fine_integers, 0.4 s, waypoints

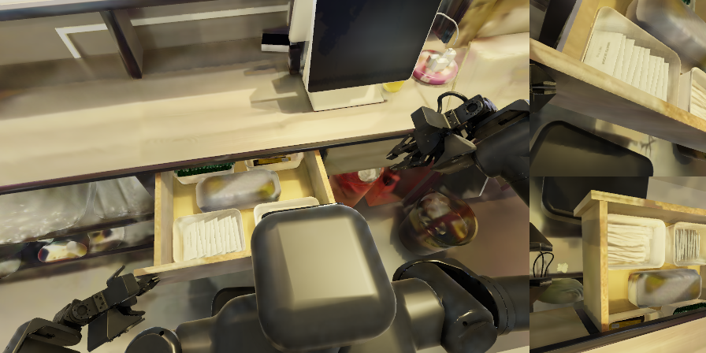R 346 -339 119, 10 52 -85, 99 -5 9, 24. L 193 346 -70, 40 -53 -75, -91 -35 -23, 0. Camera 5 69 745, 49 -9 -87, -17 -98 0
34612,-33895,11933,-19712,-19198,-6498,2355,19343,34609,-6959,22200,-16575,10029,0

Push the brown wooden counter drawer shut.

34606,-33903,11957,-19720,-19191,-6515,2418,22348,34142,-6737,22761,-15766,10773,0
